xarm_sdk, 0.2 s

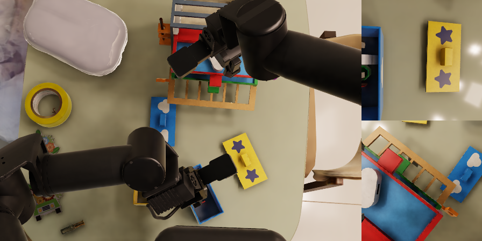R 519 -22 260, 7 2 -100, 80 59 7, 68. L 245 8 114, 16 -27 -95, -88 -48 -1, 28. Camera 163 45 1168, 22 1 -97, 5 -100 0
right.set_servo_cartesian([519.1, -22.4, 260.5, 176.1, 1.7, 126.4])
right.set_gripper_position(545)
left.set_servo_cartesian([244.7, 8.0, 114.0, -179.6, -18.4, -61.7])
left.set_gripper_position(221)

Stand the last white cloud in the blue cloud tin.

right.set_servo_cartesian([522.0, -19.2, 253.5, 176.3, 2.0, 127.3])
left.set_servo_cartesian([244.6, 7.8, 114.1, -179.6, -18.4, -61.6])
left.set_gripper_position(224)
